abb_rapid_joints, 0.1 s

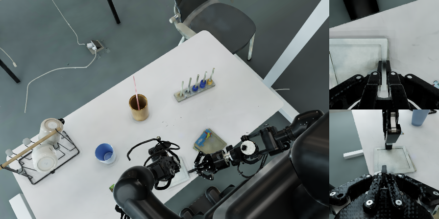R joints 19 -13 11 74 27 7 -3, 227 42 43, 30 81 -50, 94 -34 0, 0. L joints -83 4 45 -80 20 -11 26, 279 146 24, 0 0 -100, 27 96 0, 9. Camera 157 236 1108, 32 -24 -92, -60 -80 0
T_ROB_R: MoveAbsJ [19.1,-13.1,11.1,73.8,26.7,7.1,-2.8], vmax, fine, tool0;
T_ROB_R: g_MoveTo 0.0;
T_ROB_L: MoveAbsJ [-82.8,4.5,44.7,-79.8,20.5,-11.2,25.6], vmax, fine, tool0;
T_ROB_L: g_MoveTo 9.3;

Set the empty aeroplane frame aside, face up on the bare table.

T_ROB_L: MoveAbsJ [-84.7,7.3,45.1,-82.9,21.1,-11.1,25.1], vmax, fine, tool0;
T_ROB_L: g_MoveTo 5.0;
